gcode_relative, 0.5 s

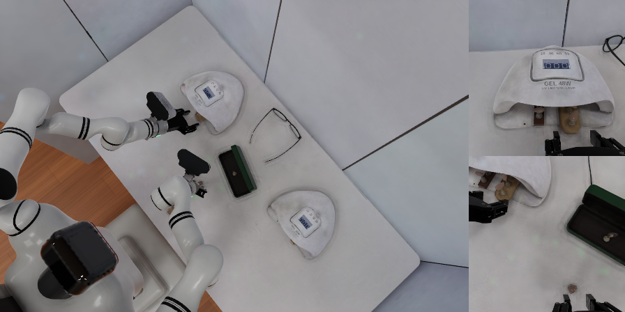R 327 46 53, 21 6 -98, 28 -96 0, 27. L 452 239 42, 65 -7 -76, -10 -100 1, 48. Camera 316 -148 1335, 13 15 -98, 76 -64 0

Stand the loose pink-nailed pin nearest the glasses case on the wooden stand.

T1 G91 G1 X13.9 Y4.3 Z-26.0 A0.0 B0.0 C0.0 S27.6
T2 G91 G1 X0.0 Y0.0 Z0.0 A0.0 B0.0 C0.0 S48.6
